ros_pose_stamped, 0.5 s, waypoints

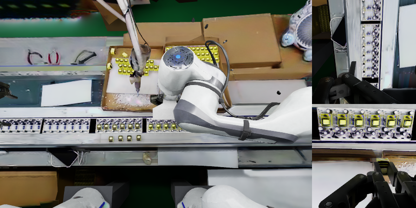R 397 -92 72, -4 2 -100, -2 100 3, 17. L 338 433 201, 0 0 -100, 100 0 0, 88. Camera 191 -54 762, 29 1 -96, 0 -100 -1
right_pose: {position: {x: 0.3967, y: -0.0925, z: 0.0718}, orientation: {x: 0.011, y: -1.000, z: -0.012, w: 0.020}}
right_gripper: {position: 0.0174}
left_pose: {position: {x: 0.3379, y: 0.4326, z: 0.2008}, orientation: {x: -0.705, y: -0.709, z: 0.001, w: 0.002}}
left_gripper: {position: 0.0882}

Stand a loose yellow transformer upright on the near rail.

right_pose: {position: {x: 0.2935, y: -0.0259, z: 0.0392}, orientation: {x: 0.001, y: -1.000, z: -0.001, w: 0.001}}
right_gripper: {position: 0.0002}
left_pose: {position: {x: 0.3380, y: 0.4326, z: 0.2008}, orientation: {x: -0.706, y: -0.708, z: 0.001, w: 0.002}}
left_gripper: {position: 0.0884}
